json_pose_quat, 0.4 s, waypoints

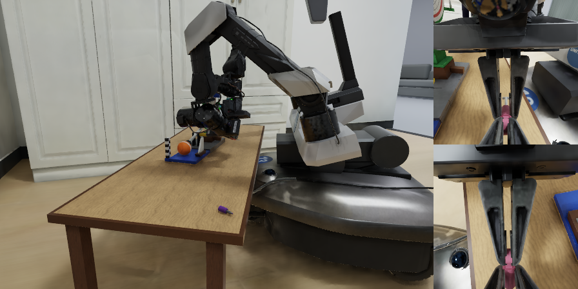R 221 110 385, -7 38 -92, 97 -20 -15, 11. L 226 131 389, -25 -81 -53, -97 20 15, 6. Camera 76 1048 600, 21 -95 -25, -98 -21 0
{"right": {"position": [0.221, 0.110, 0.385], "rotation": [0.172, -0.769, -0.609, -0.092], "gripper": 0.011}, "left": {"position": [0.226, 0.131, 0.389], "rotation": [0.415, 0.578, -0.655, 0.254], "gripper": 0.006}}

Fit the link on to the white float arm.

{"right": {"position": [0.221, 0.110, 0.386], "gripper": 0.026}, "left": {"position": [0.225, 0.132, 0.388], "rotation": [0.412, 0.579, -0.657, 0.253], "gripper": 0.000}}
